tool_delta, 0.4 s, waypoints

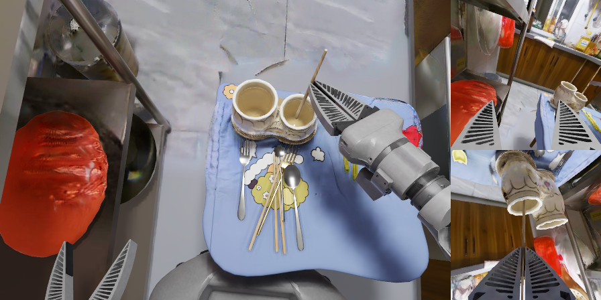R 116 639 256, -52 37 77, -86 -21 -47, 4. L -257 627 -18, 9 38 92, 95 -30 3, 119. Camera 857, -7 97 22, 100 7 0

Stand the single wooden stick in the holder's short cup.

R536497513499501499496
